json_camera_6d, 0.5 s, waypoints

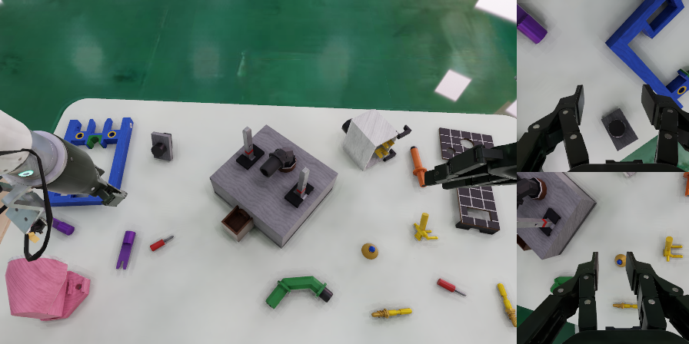R 274 11 474, -33 21 92, 94 18 29, 29. L -294 26 629, -7 19 98, -73 -68 7, 60. Camera 651, -3 -49 -87
{"right": {"position": [0.274, 0.011, 0.474], "rotation": [0.106, -0.962, 0.253, 0.938, 0.181, 0.295], "gripper": 0.029}, "left": {"position": [-0.294, 0.026, 0.629], "rotation": [-0.677, 0.712, -0.186, -0.733, -0.677, 0.072], "gripper": 0.060}}

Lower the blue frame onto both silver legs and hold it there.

{"right": {"position": [0.274, 0.012, 0.474], "rotation": [0.105, -0.962, 0.253, 0.939, 0.180, 0.294], "gripper": 0.030}, "left": {"position": [-0.345, 0.036, 0.653], "rotation": [-0.935, 0.203, -0.290, -0.254, -0.956, 0.150], "gripper": 0.060}}
